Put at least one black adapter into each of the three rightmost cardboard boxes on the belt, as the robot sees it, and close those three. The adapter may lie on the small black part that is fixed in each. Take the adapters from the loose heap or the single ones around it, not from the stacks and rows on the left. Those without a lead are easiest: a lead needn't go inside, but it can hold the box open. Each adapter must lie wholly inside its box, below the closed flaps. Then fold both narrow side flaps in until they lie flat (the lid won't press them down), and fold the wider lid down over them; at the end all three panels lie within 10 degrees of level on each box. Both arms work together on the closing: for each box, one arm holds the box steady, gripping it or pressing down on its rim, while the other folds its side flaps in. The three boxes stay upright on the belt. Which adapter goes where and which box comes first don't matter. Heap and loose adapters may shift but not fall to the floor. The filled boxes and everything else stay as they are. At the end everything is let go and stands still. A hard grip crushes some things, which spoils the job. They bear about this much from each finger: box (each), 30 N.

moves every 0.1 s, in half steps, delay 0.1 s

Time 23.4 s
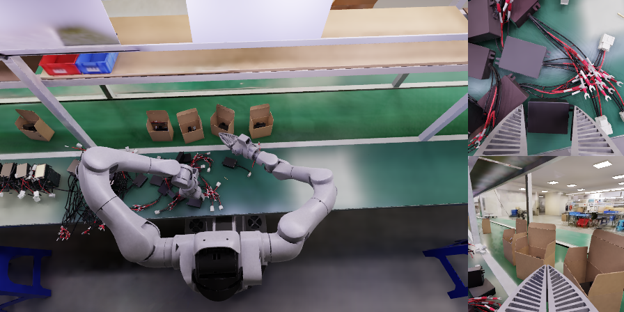C560 R484786452424519563564502577000e596732340 L451818366501600508598501480075e400666343

hold
L498500492
L497500486
L496512492
L498524500
L500518500500500500495e513506511
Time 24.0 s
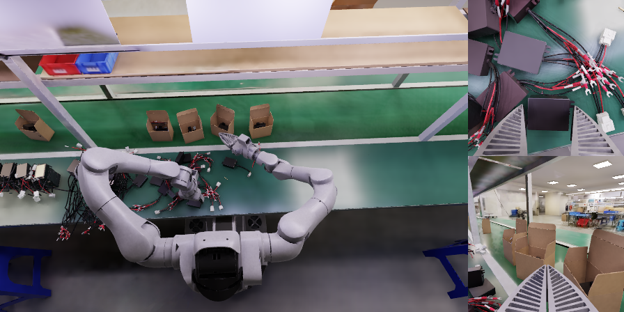C560 R484786452424519563564502577000e596732340 L451819365501600508598501479075e399667343

L500506498500500500495e512496507
L500500504500500500490
L500498502500500500490
L500498502500500500490
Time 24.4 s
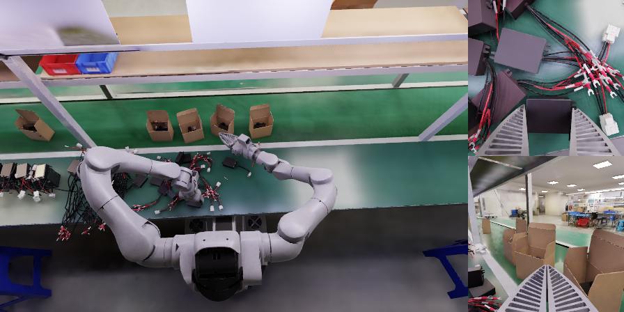C560 R484786452424519563564502577000e596732340 L451821364501600507598501479069e401667344

L500500502500500500495
L500500500500500500495
L500470500500500500495
L500442500500500500505
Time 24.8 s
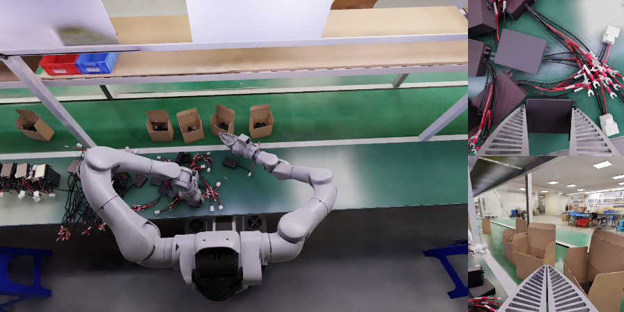C560 R484786452424519563564502577000e596732340 L451820364501600507598501479068e401666343

L500428502
L500424504
L502454504
L502482506
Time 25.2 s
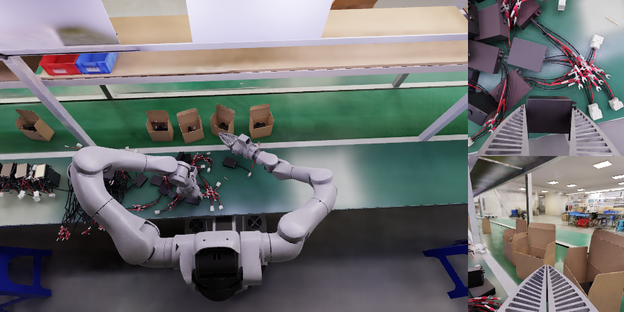C560 R484786452424519563564502577000e596732340 L451808364501600507598500479068e399659337

hold
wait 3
L497482520504496500500
L496464542508492500500
L497456556510490500500
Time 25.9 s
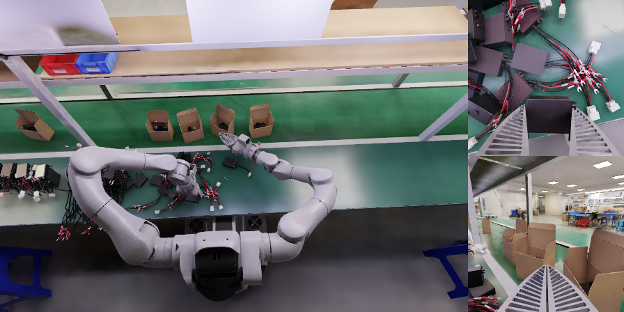C560 R484786452424519563564502577000e596732340 L451804367501600509598501481068e398656336

L495456556508490500500
L495460558510492500500
L495464562510492502500
L495470564510488502500e518484499
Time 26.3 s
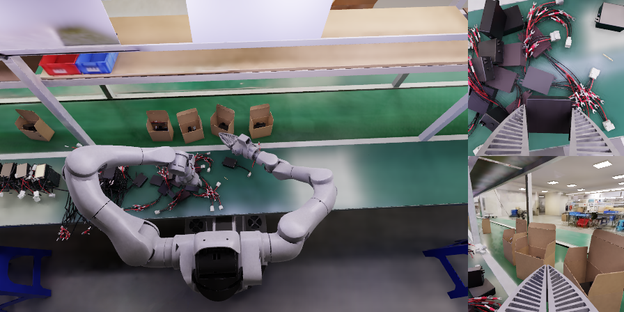C560 R484786452424519563564502577000e596732340 L450796378500599515599502487068e399653333

L493476568512488501500
L495482570512488501500
L497484570512488501500
L495490568512488501500
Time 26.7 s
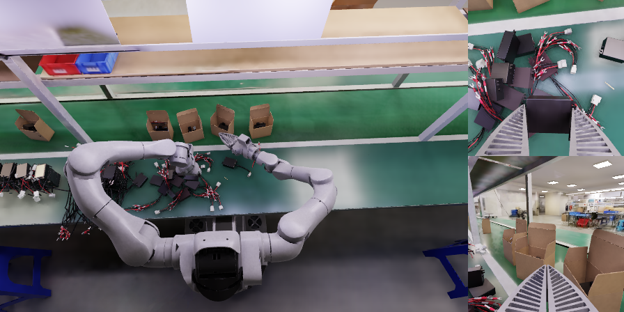C560 R484786452424519563564502577000e596732340 L449791391498597523600503496068e401651333

L493494568510488500500
L493496568510488502500
L495496568512488503500
L497496568512488501500
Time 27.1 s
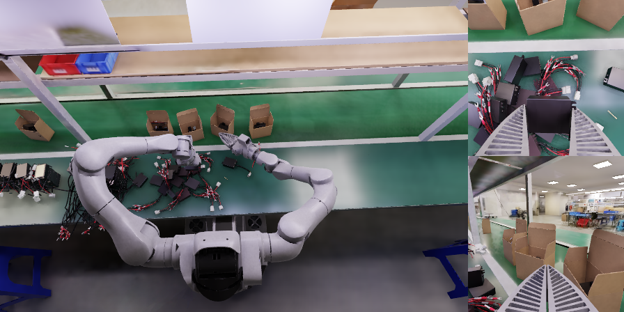C560 R484786452424519563564502577000e596732340 L448789405495595530600504504068e404652336

L495496568510488500500
L495496568510488500500
L495496568512488503500e507524522
L495496566512488503500e505526522
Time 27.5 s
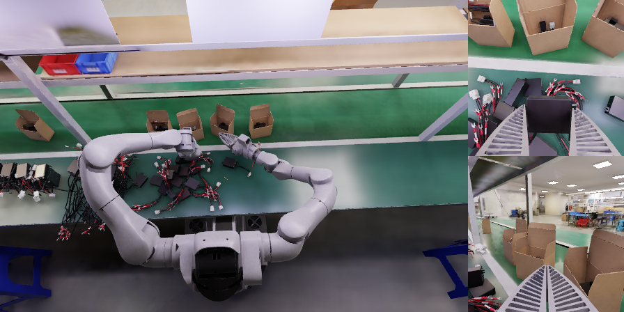C560 R484786452424519563564502577000e596732340 L447787419491593537599504513068e408654340

L491500566510488500500
L491498568510490500500
L495494570512490501500
L497494570512488501500
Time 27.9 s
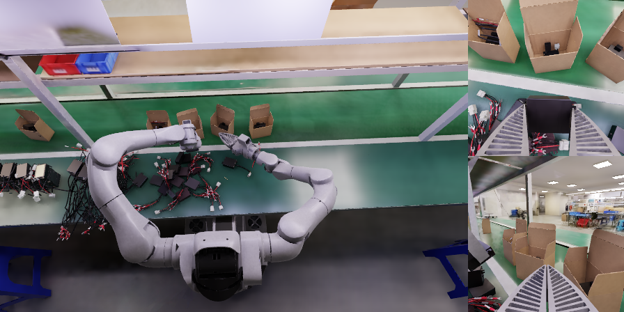C560 R484786452424519563564502577000e596732340 L446786432488590543598503521068e411658344

L497494570512488503500
L495496564510490502500e515530523
L497498552508492500500e509530518
L492506540506492500500
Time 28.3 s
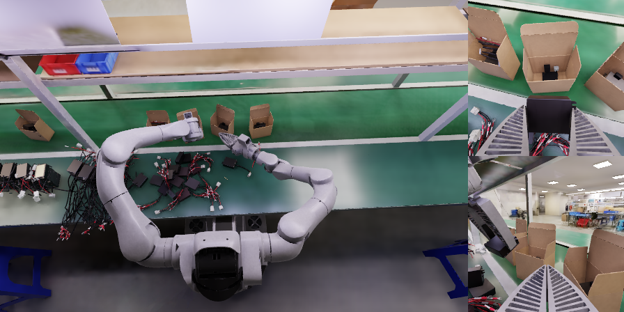C560 R484786452424519563564502577000e596732340 L445784445484586548596502529068e415662348

L495504524504496502500
L499498522504498502500
L499496524506496500500
L499498524506496500500
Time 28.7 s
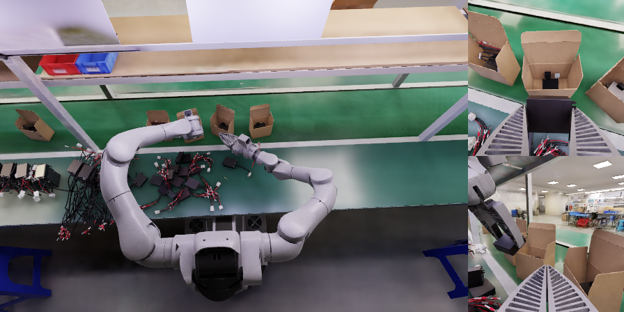C560 R484786452424519563564502577000e596732340 L445784450482585550595501532068e417665350

L497498520
L499498518504498502500
L499498514
L499498514
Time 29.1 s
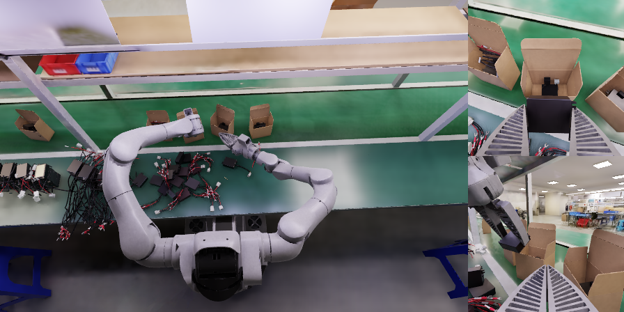C560 R484786452424519563564502577000e596732340 L444784453480583552594501534068e419666351

L499498516502498500500
L501500514
L502502508
hold
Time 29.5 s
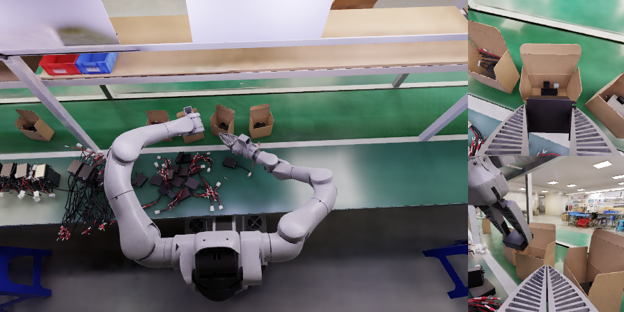C560 R484786452424519563564502577000e596732340 L444783456480583552594501535068e420667352

hold
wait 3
L491502526
L481506551
L477510561
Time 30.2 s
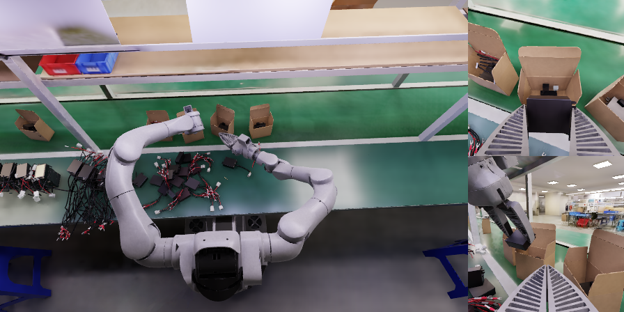C560 R484786452424519563564502577000e596732340 L443784460480583552594500535068e421669353

L479512559e519546521
L481522551e517550519
L476542537
L489552517
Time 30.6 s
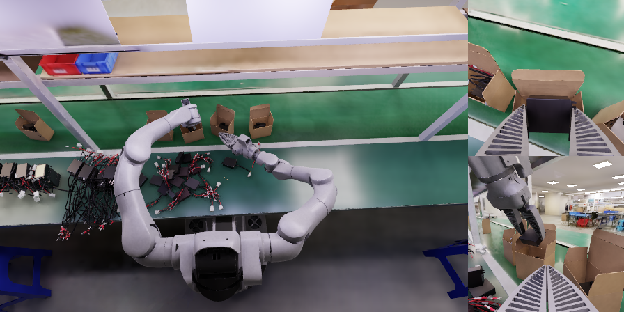C560 R484786452424519563564502577000e596732340 L439786471480583553594500535068e426677356

L498554504
L498558500
L496554502e496542508
L496554500e494542506
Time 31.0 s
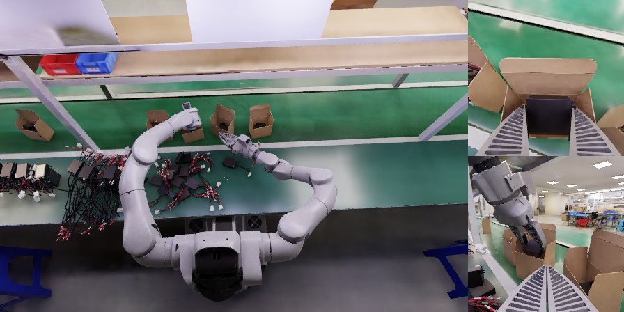C560 R484786452424519563564502577000e596732340 L439796473480583552594500535068e429684359

L490560494
L492546498
L496534500
R472500501 L496518502502498502514
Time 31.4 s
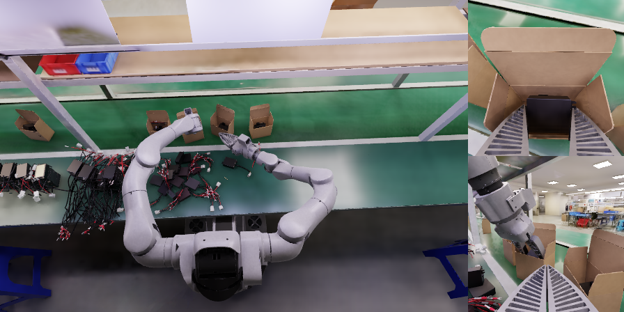C560 R484786452424519563564502577000e595732340 L439806472480583552594500535068e429691360

R444502499 L496506502502498502513
R430504499 L496474498502500500509
R428506500 L498448492
R428506500 L496428498502498500490
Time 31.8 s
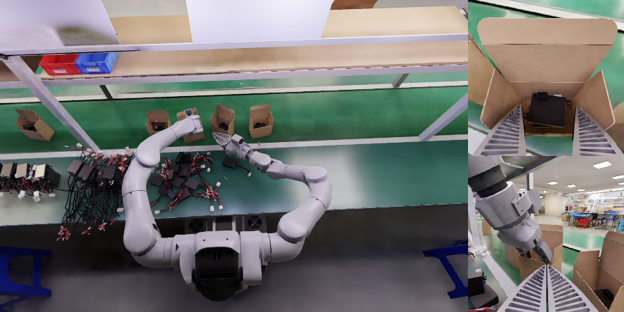C560 R474786453425519563564502577000e591734343 L439805472480583552594500535080e428690359

R428506500e459528512 L498426500502498500495
R430506505e455532510 L492428502502502500490
R436522505 L490430500500504500490
R437520515 L468444496502510502490
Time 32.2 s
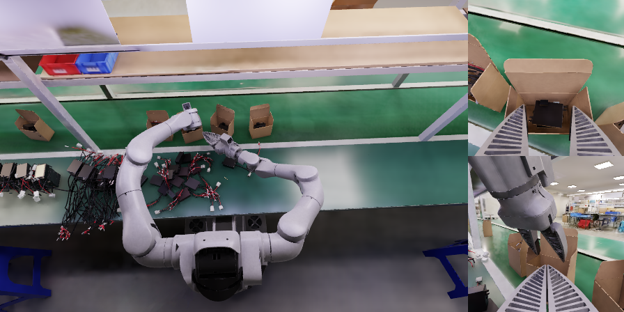C560 R460786454424519563564502577000e582738347 L439791471480582553594500534066e423681357

R437514527 L450458494506518502490
R446514533 L438474491506520502490
R458514532 L444482491504516500490
R471514529 L454490492504514500490
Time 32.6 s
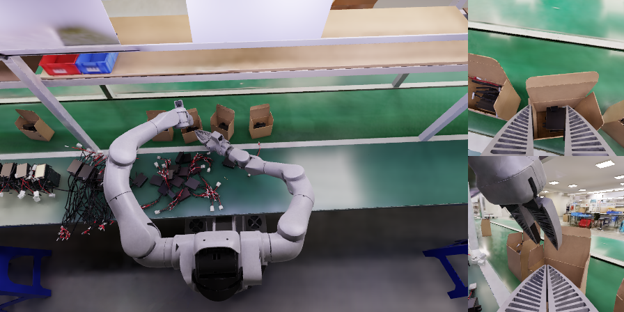C560 R449789460424519563564502577000e571742350 L431784470486581558597500522049e412675353

R483510515 L472494495502508500490
R487508513 L476494495502506500490
R489508517 L476494497502508502490
R487508517 L474496497502506502490
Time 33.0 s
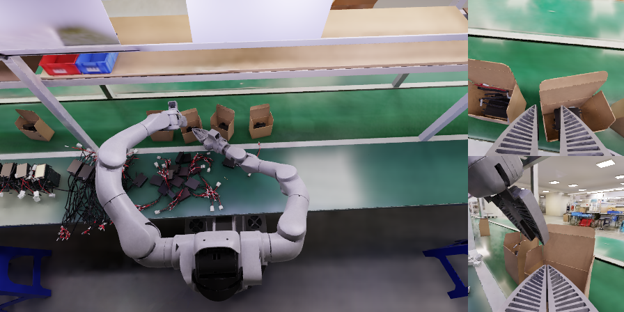C560 R445790463424519563564502577000e564745350 L425783469490580560599500516032e406673349

R489508513 L480496497502506500490e475504489
R491506512 L484498497502506500490e477504489
R494504510 L484504493500504500490
R494504510 L486504493500504500492
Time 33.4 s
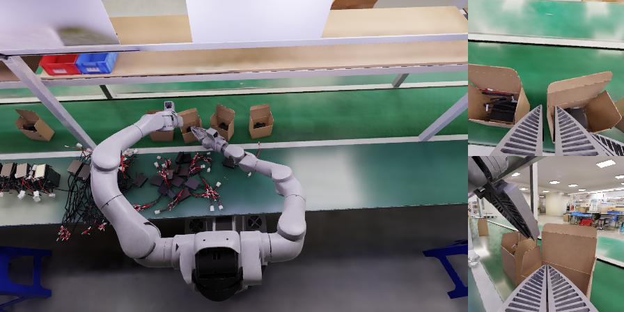C560 R443791466424519563564501577000e559746350 L422782469493579561599500511014e402673347

R496504510e482512493 L486498497500504500494
R496506508 L486498497500502502495
R498514502 L488498499
R498506502 L492498500
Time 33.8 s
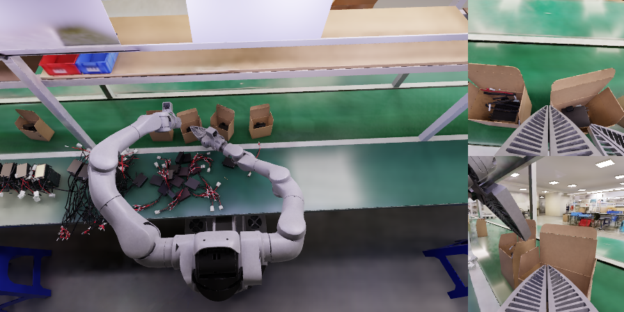C560 R442791468424519563564502577000e556748349 L420782469494579561600500509000e400673346

L494500500
L494500500
L494500500
L496500498
L498500500
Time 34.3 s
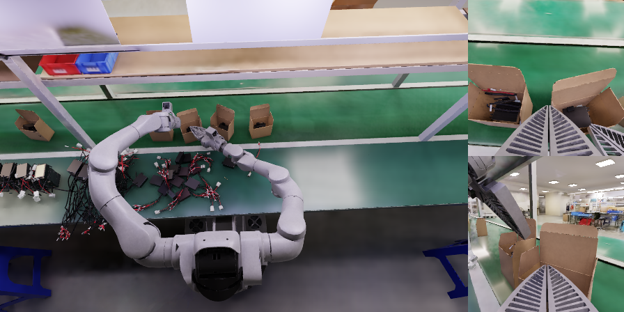C560 R442792468424519563564502577000e555748349 L420782469494579561600500509000e400673346

hold
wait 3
R498514500 L496508500
R496526500 L496516500
R494528500 L496522500
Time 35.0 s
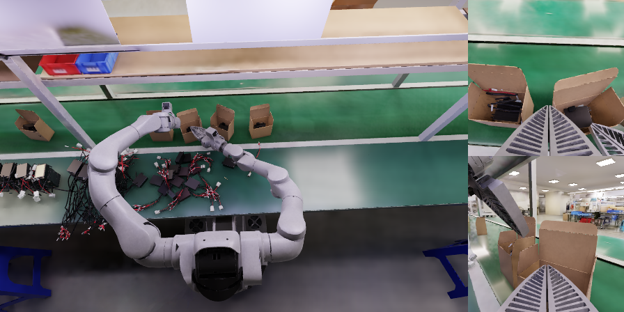C560 R442794468425520563564502577000e554749349 L419783468494579561600501509000e400673346

R496522500 L496522500
R498512500 L500530500
R500508498 L504540502
R500508496 L526534509
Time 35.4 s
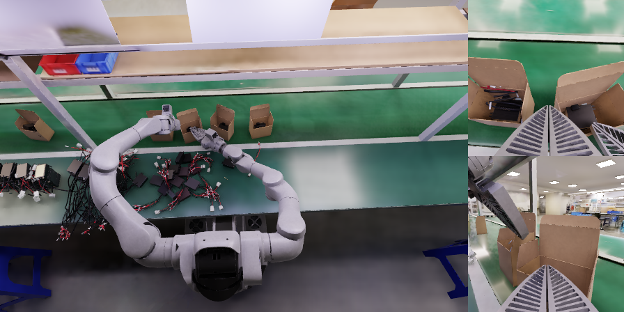C560 R441796469424519563564501577000e549752347 L418788469493579562600501509000e400676347

R500508496 L547522514e521526519
R500508496 L551520515e519526519
R500508496 L536536506
R500508496 L526536503
